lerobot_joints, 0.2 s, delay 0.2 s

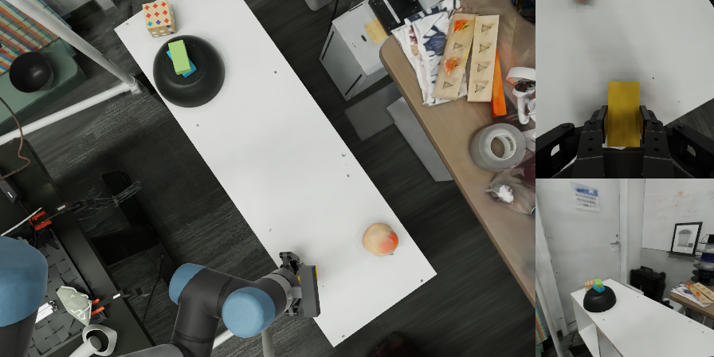R joints -223 -50 111 -172 -83 -18, 581 -323 49, 34 -15 -93, -41 -91 0, 29. Camera 607 -137 1026, 2 4 -100, 86 -50 0
{"j1.pos": -223.5, "j2.pos": -49.6, "j3.pos": 111.1, "j4.pos": -172.3, "j5.pos": -82.7, "j6.pos": -18.2, "grip.pos": 35}

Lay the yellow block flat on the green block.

{"j1.pos": -211.5, "j2.pos": -54.1, "j3.pos": 112.2, "j4.pos": -168.8, "j5.pos": -82.6, "j6.pos": -18.4, "grip.pos": 0}
